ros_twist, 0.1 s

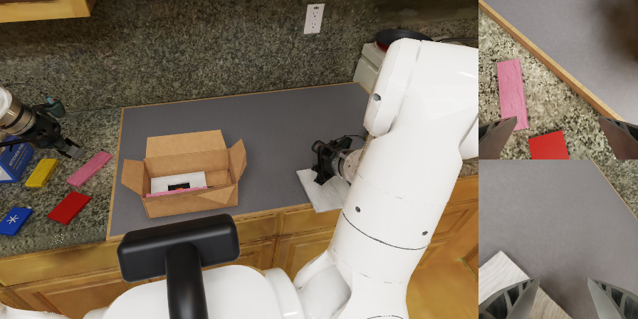R 461 -385 126, 80 0 -60, 45 -66 60, 45. L 558 285 188, 32 -31 -89, -74 -67 -3, 71. Camera -118 -31 735, 71 -14 -69, -19 -98 0

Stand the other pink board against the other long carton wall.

right_twist: {linear: {x: -0.016, y: -0.003, z: 0.017}, angular: {x: -0.28, y: -0.23, z: 0.31}}
right_gripper: {position: 0.044}
left_twist: {linear: {x: 0.045, y: 0.078, z: -0.120}, angular: {x: -0.05, y: 0.01, z: 0.22}}
left_gripper: {position: 0.072}
